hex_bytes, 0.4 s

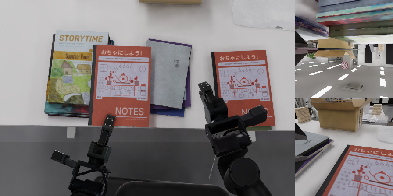R 173 1065 264, -25 50 83, 15 87 -47, 29. L -111 1062 169, 30 0 95, 0 -100 0, 4. Camera 1152, 0 98 22, 100 0 0

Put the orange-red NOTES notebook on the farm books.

800800800800800800BCEAB68007428117CF7ECFFF
